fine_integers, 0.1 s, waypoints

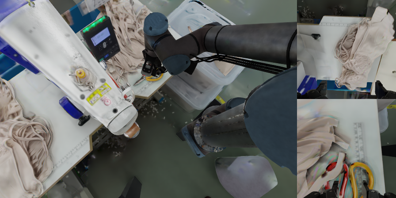R 387 -262 36, 0 -1 -100, -100 9 0, 45. L 375 362 418, 48 0 -88, -2 100 -1, 88. Camera 144 8 751, 20 -20 -96, -69 -72 0
38676,-26186,3624,21110,-23200,57,4464,37456,36158,41829,-301,26368,-76,8758

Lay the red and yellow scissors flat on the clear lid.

39001,-25744,2863,21078,-23235,-31,4473,37456,36158,41832,-300,26367,-76,8760
